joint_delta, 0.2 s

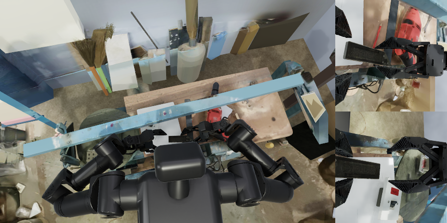R joints 10 -49 16 -133 -9 25 62, 257 -63 90, -6 81 -59, 100 7 0, 38. L joints 6 57 -24 -148 25 45 -32, 249 17 110, 12 -79 -60, -99 -16 1, 62. Camera 5 30 1287, 33 -2 -95, -8 -100 -1

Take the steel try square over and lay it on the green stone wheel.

R500500500500500500500484 L364486419558463483380495
